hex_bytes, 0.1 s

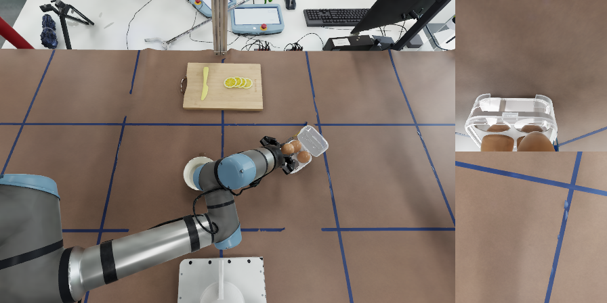R 750 509 208, 1 100 -4, 98 0 19, 88. L 210 617 234, 62 66 42, -56 0 83, 42. Camera 689, 1 94 35, 100 -1 0

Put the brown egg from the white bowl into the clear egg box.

800800800800800800000825802821800800800A12
